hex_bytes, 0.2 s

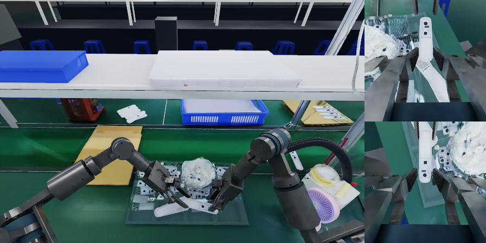R 119 673 325, -24 97 8, 25 -1 97, 38. L 17 706 352, 65 75 -17, -25 0 -97, 35. Base. Camera 797, 0 63 78, 100 0 0

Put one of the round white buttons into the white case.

84788D8337D67F7938979800800800800800800D75800800800
